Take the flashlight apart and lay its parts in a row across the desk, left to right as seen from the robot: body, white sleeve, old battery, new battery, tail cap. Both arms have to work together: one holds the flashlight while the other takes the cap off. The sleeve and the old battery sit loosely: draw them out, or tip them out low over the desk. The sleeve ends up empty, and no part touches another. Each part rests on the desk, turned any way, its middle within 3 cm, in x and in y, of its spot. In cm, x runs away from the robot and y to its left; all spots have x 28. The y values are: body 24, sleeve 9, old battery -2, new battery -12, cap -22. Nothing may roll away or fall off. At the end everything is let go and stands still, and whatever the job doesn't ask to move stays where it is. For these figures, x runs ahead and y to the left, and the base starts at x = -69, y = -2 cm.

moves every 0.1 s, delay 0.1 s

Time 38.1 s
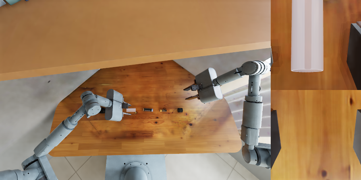C569 R582669308464593500499500600050e624635232 L496685288550587500501499400050e403640224 E500569

L493468525
L490470536
L487475542
L490483533
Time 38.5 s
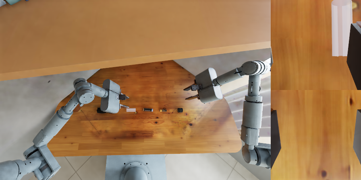C569 R582669308464593500499500600050e624635232 L492672299550586500501499400050e403638234 E500569

L493488524
L496494511
L500498502
hold
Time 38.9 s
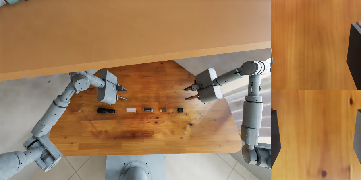C569 R582669308464593500499500600050e624635232 L490668307550586500501500400050e403635242 E500569

hold
hold
hold
hold
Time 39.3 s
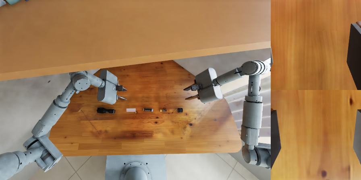C569 R582669308464593500499500600050e624635232 L490668307550586500501500400050e403635242 E500569

hold
hold
hold
hold
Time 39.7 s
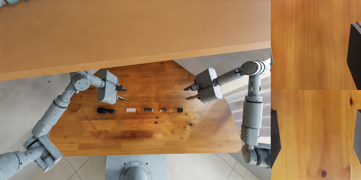C569 R582669308464593500499500600050e624635232 L490668307550586500501500400050e403635242 E500569

hold
hold
hold
hold
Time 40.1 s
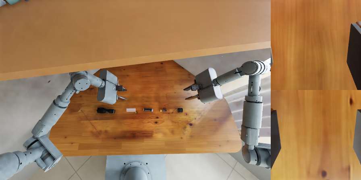C569 R582669308464593500499500600050e624635232 L490668307550586500501500400050e403635242 E500569

done
